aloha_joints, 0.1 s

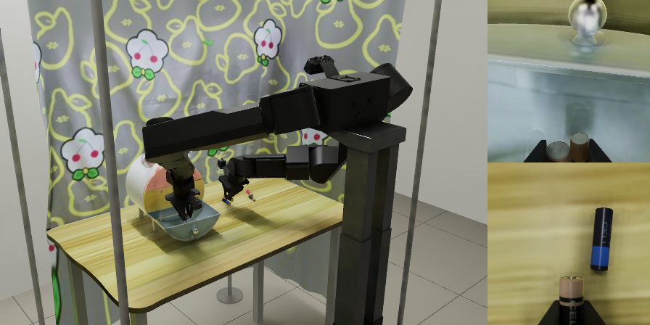R joints -36 -4 49 -58 -29 -46 58, 535 -10 56, 44 -3 -90, -7 -100 0, 13. L joints 69 -40 -109 81 -68 -29 41, 454 238 78, 5 -16 -99, 6 99 -15, 23. Camera -940 1160 878, 72 -61 -34, -65 -76 0
[1.213, -0.704, -1.896, 1.414, -1.183, -0.505, 0.711, 0.23, -0.628, -0.065, 0.861, -1.014, -0.506, -0.802, 1.007, 0.13]

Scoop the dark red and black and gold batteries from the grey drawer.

[1.216, -0.708, -1.890, 1.418, -1.186, -0.502, 0.705, 0.19, -0.628, -0.065, 0.861, -1.014, -0.506, -0.802, 1.007, 0.00]
